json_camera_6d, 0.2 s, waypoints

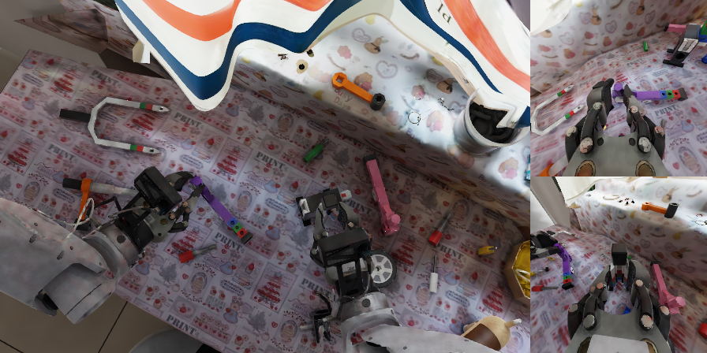R 101 55 922, -27 -88 40, 96 -27 7, 28. L -120 14 971, 65 -58 49, 68 73 -3, 15. Camera 1030, 0 -23 -97
{"right": {"position": [0.101, 0.055, 0.922], "rotation": [-0.047, -0.401, -0.915, 0.962, -0.266, 0.068], "gripper": 0.028}, "left": {"position": [-0.120, 0.014, 0.971], "rotation": [0.343, -0.359, -0.868, 0.678, 0.734, -0.035], "gripper": 0.015}}

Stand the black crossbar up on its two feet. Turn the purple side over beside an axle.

{"right": {"position": [0.100, 0.055, 0.923], "rotation": [-0.045, -0.396, -0.917, 0.961, -0.269, 0.069], "gripper": 0.000}, "left": {"position": [-0.120, 0.015, 0.974], "rotation": [0.343, -0.358, -0.868, 0.679, 0.733, -0.035], "gripper": 0.000}}
